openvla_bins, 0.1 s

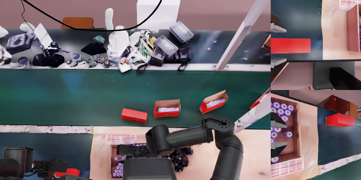R -72 351 1153, -63 34 70, 0 -90 45, 32. L -385 407 1101, 24 44 86, -2 89 -45, 57. Camera 1304, -1 -45 -90

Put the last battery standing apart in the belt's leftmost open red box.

121 129 131 128 128 128 74 128 128 128 128 128 128 138
